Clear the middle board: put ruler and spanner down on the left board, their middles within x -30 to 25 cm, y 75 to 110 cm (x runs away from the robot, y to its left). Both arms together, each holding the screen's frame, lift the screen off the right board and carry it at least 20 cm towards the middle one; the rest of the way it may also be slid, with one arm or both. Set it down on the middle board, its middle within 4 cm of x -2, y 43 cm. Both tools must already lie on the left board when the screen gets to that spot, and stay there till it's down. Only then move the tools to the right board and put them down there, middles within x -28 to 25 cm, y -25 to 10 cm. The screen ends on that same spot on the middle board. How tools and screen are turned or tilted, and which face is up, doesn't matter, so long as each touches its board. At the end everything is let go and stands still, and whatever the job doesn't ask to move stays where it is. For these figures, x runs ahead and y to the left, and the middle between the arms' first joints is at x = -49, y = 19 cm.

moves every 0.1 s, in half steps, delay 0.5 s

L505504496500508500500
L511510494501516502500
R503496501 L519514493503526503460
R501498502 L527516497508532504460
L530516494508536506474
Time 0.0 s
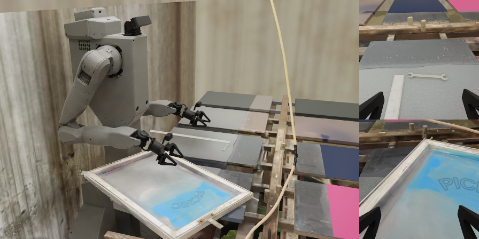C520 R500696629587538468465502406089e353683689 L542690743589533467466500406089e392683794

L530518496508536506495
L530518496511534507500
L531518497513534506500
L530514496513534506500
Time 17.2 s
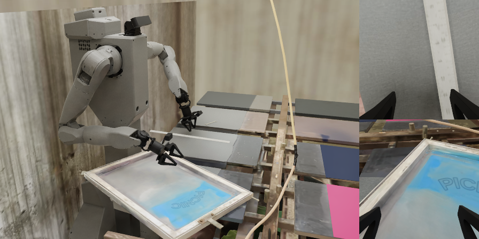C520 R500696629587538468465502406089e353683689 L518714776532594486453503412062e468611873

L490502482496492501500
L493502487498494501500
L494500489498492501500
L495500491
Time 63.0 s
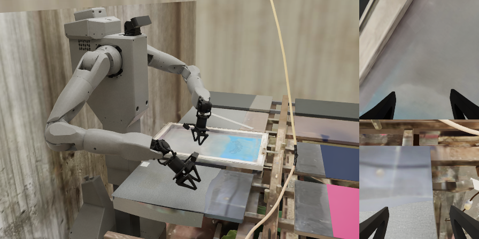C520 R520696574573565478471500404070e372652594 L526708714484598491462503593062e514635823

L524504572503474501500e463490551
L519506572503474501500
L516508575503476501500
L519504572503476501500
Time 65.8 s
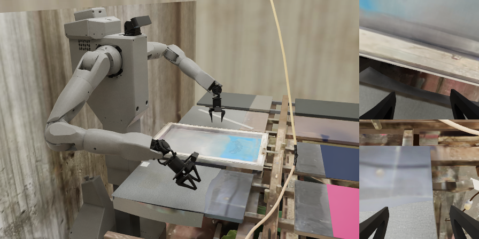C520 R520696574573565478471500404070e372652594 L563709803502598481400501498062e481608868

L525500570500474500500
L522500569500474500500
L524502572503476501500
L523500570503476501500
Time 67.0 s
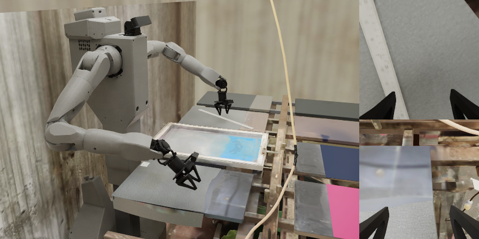C520 R520696574573565478471500404070e372652594 L579708843510598486414502449062e479604870

L509508524501490502500
L506504511500494500500
L503510503500496500500
L501514502498496501500
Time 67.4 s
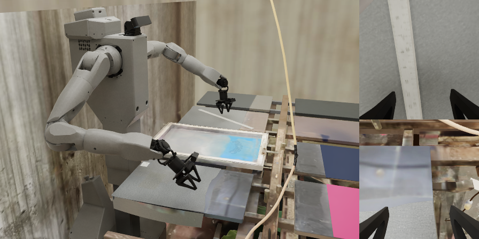C520 R520696574573565478471500404070e372652594 L582709851512598486419502441062e479605870

L501518504
L499516504501496502500
L499516503
L497518499e499520496
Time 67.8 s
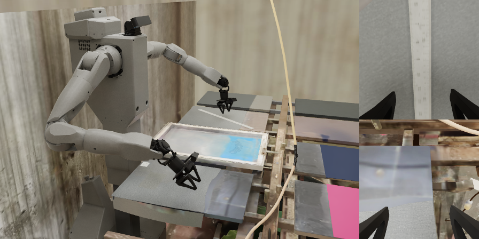C520 R520696574573565478471500404070e372652594 L583710854513598488422502437062e480607869

L497514497e497518497
L491514499
L482520502
L486514503
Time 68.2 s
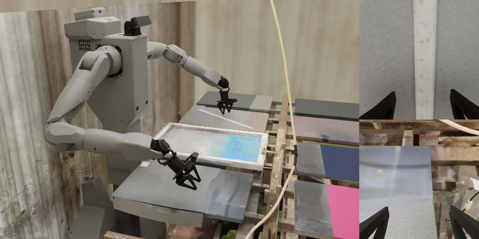C520 R520696574573565478471500404070e372652594 L584712855513598488424502435062e481609868

L496504499
L496504499
L497504499
hold
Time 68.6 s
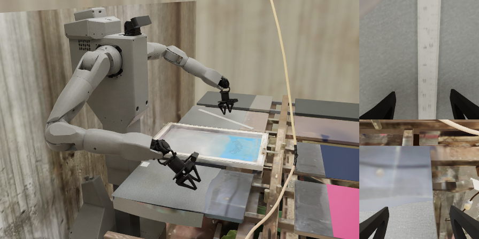C520 R520696574573565478471500404070e372652594 L585713855514598488424503435062e480610868

L499512496500500500490
L498524494500498500490
L500528494498498501494
L498526494
L499520496
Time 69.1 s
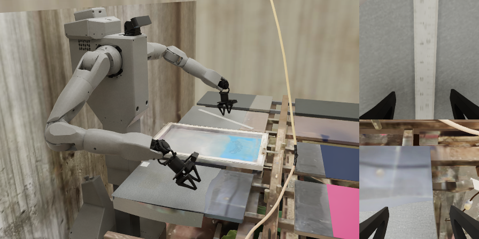C520 R520696574573565478471500404070e372652594 L584714855513598488424502435062e480611868

L499516496
L499518498
L501520497
L501520497
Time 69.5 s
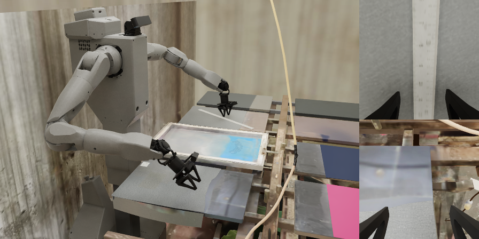C520 R520696574573565478471500404070e372652594 L584718855513598488425502434052e481613867

L501518497
L501514497
L502514499
L502514499
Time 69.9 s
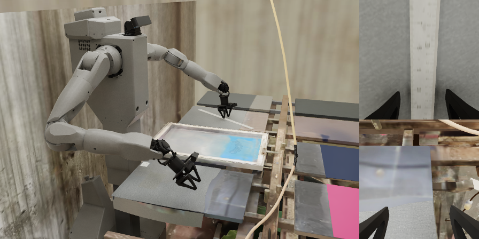C520 R520696574573565478471500404070e372652594 L584721854513598487425501434052e482615866

L502514499
L500510500504502499460
L500506500504502499460
L496506499502500499463
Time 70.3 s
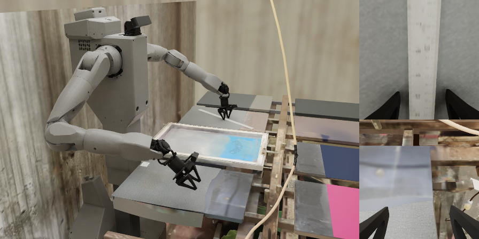C520 R520696574573565478471500404070e372652594 L584723854512598486425500434052e482617865

L495504498502500499471
L495504498502502499471
L496506499500502500471
L495506498
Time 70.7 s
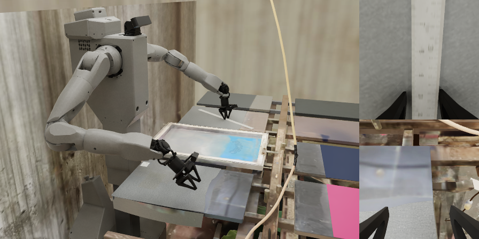C520 R520696574573565478471500404070e372652594 L585723854513598487425501434030e482617865

L496506499
L496508499
L496508499
L500500500
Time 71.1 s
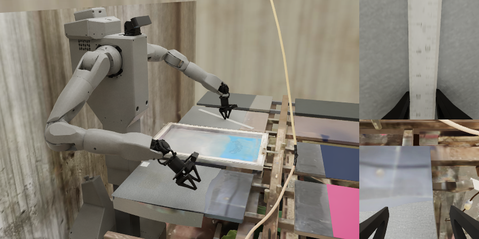C520 R520696574573565478471500404070e372652594 L585722854513598488425502434030e482617865

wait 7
L500488500
L500474500
L495444480500504500490
L491416463499510498490
L491424450501514496490
L493444445501516496490
L489466445501516497490
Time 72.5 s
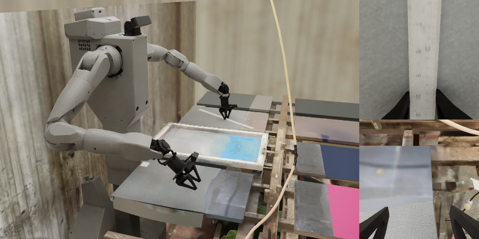C520 R520696574573565478471500404070e372652594 L584722853513598487424501435030e482615866

L485480435499516498490
L486484431497516499490
L487484439499516498490
L489486438499516498490
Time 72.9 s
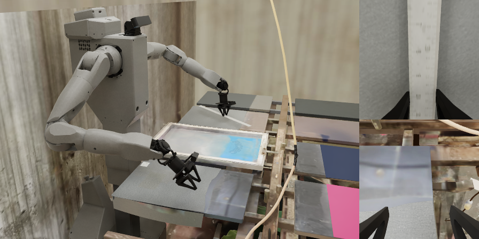C520 R520696574573565478471500404070e372652594 L580712844511598487418502443030e479609869

L487488433499516498490
L487488434499516498490
L485490429499516498490
L485492427497518499490
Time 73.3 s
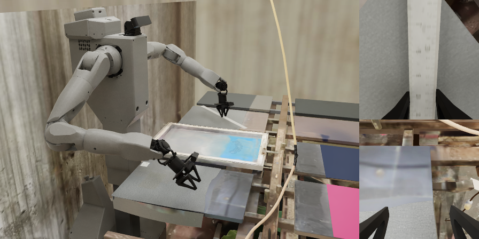C520 R520696574573565478471500404070e372652594 L576711831509598485412501453030e479608869

L486490431497516499490
L486490431497516499490
L485490427500518500490
L488490430499516498490
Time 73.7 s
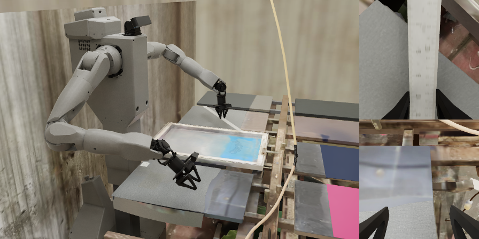C520 R520696574573565478471500404070e372652594 L572710818508599485407502464030e480609869

L488488426497516499490
L485490427497518499490e508530487
L489490432499516498490e508530487
L480496426497516499490
